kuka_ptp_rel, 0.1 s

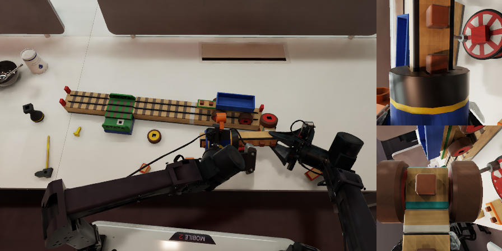R joints -13 74 41 -4 -70 72, 321 -211 194, 48 85 -23, -37 -4 -93, 31. L joints -65 99 84 -31 -37 44, 294 -66 204, 74 -26 -62, -65 -7 -76, 64. Camera 15 5 878, 43 4 -90, 8 -100 0

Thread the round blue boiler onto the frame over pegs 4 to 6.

R: PTP_REL {A1 -0.07, A2 -0.04, A3 -0.01, A4 -0.11, A5 0.00, A6 -0.06}
R: GRIP(0.0)
L: PTP_REL {A1 -0.49, A2 2.55, A3 3.24, A4 -1.03, A5 -0.38, A6 -0.47}
L: GRIP(23.6)
